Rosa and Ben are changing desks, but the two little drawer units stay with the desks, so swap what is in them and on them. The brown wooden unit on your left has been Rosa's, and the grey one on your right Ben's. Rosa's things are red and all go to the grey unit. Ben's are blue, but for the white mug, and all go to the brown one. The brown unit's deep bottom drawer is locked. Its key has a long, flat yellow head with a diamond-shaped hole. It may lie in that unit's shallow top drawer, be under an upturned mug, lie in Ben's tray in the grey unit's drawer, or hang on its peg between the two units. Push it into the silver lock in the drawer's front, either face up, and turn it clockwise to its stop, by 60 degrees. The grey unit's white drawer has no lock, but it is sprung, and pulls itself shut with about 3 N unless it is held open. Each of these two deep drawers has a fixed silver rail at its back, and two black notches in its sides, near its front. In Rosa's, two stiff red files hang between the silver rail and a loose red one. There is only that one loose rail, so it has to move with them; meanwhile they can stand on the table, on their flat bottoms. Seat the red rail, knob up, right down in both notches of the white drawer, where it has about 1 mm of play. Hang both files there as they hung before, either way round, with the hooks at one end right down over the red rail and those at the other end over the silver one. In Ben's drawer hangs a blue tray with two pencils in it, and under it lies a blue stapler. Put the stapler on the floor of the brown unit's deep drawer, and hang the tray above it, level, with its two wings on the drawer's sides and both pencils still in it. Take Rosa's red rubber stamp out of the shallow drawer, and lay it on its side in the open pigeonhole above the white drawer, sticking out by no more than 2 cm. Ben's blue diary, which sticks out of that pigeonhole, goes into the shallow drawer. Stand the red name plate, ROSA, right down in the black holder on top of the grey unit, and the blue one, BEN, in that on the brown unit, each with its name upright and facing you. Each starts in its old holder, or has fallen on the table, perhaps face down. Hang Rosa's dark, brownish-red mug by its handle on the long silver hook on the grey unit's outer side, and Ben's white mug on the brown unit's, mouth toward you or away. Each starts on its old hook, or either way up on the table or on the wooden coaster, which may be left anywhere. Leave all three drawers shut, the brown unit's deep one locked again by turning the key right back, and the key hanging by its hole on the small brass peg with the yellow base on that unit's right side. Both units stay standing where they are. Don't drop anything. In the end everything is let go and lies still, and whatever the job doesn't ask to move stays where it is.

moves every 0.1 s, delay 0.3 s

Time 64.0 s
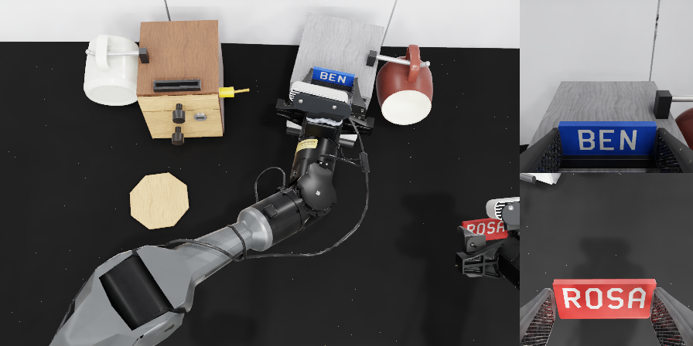C566 R576676310490576564599502512063 L528679373524515596597500475063

hold
hold
L500487500
L500474499
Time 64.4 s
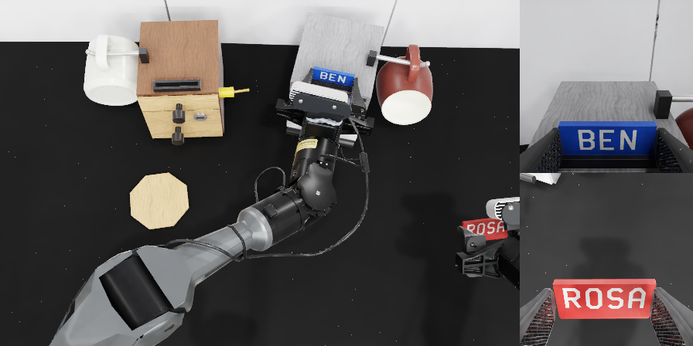C566 R576676310490576564599502512063 L528680373524515596597500475063

L487468499500498500500
L473464499501496499500
L473466499502496498500
L466476500502494498500
L461494501501494499500
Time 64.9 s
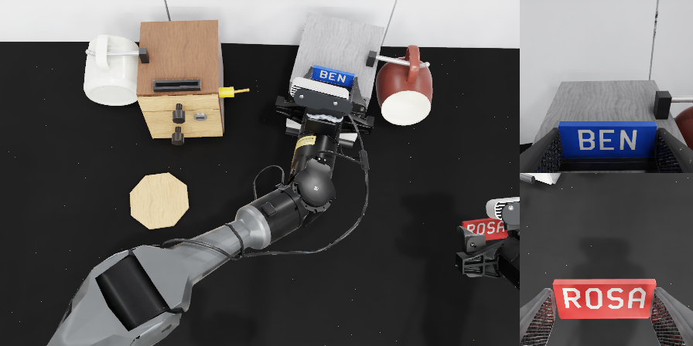C566 R576676310490576564599502512063 L527677373525518595597501475063

L456503500501494500500
L467501500501495499500
L467497500502495499500
L463496499502495499500
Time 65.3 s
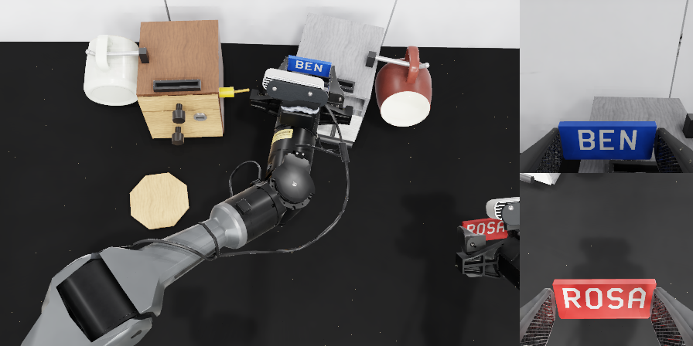C566 R576676310490576564599502512063 L518671372521516596598501479063

L458498498502494499500
L468497499502495499500
L466497501502495499500
L463497500502495499500
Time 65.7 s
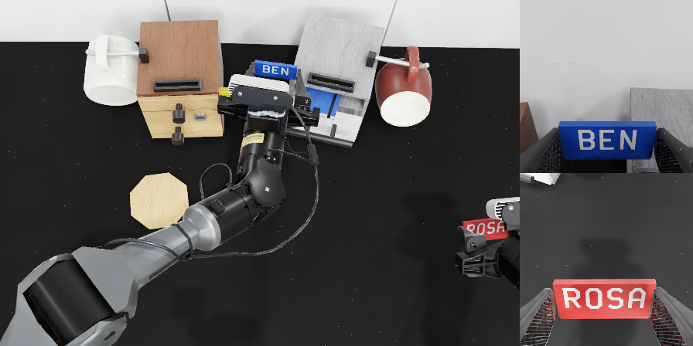C566 R576676310490576564599502512063 L506673372515517597599501484063

L458498499502494499500
L469497499503495499500
L467497500503495499500
L467497500503495499500
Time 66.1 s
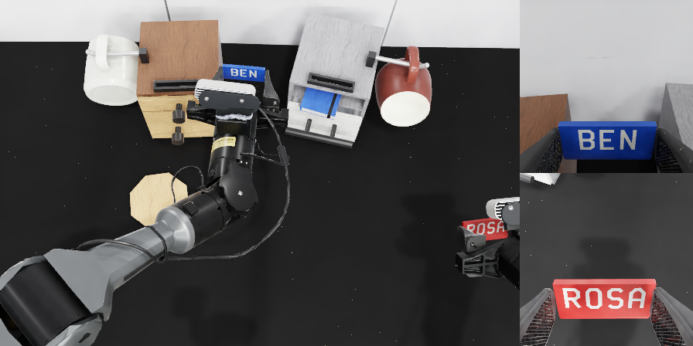C566 R576676310490576564599502512063 L492674371510517598599501490063

L468497499502496500500
L471497500502496500500
L478496500502497500500
L483496500502497499500
